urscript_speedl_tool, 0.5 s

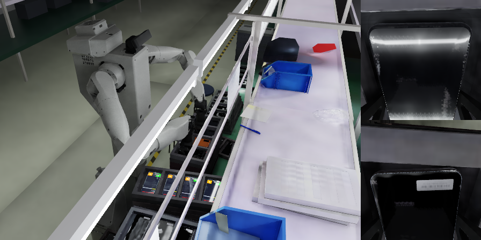R 43 1254 1493, 0 100 0, 27 0 96, 78. L 136 1253 1702, 3 100 -1, 35 0 94, 79. Camera 1603, 0 56 83, 100 0 0

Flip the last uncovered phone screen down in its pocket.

speedl(in_tool([0.002, -0.001, -0.018, 0.00, 0.00, 0.00]), a=5) # right
rq_move(73) # right
speedl(in_tool([-0.001, 0.003, -0.024, 0.00, 0.00, 0.00]), a=5) # left
rq_move(18) # left
